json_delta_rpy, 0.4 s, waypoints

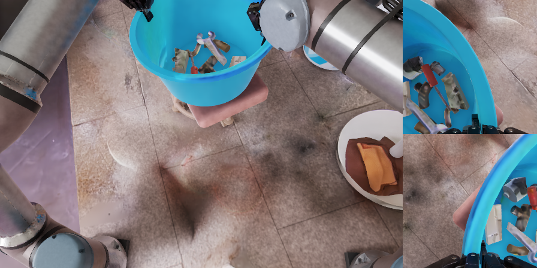R 511 -85 380, 13 16 -98, 32 93 20, 4. L 619 234 380, -7 -20 -98, 31 93 -21, 4. Camera -2 -11 874, 45 13 -88, 6 -99 -11

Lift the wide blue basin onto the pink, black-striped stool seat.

{"right": {"position": {"x": 37.3, "y": -1.0, "z": -8.7}, "rotation": {"roll": 0.4, "pitch": -0.5, "yaw": -0.3}, "grip": 0.00}, "left": {"position": {"x": 40.6, "y": 0.4, "z": -9.1}, "rotation": {"roll": -0.3, "pitch": -0.4, "yaw": -0.5}, "grip": 0.00}}
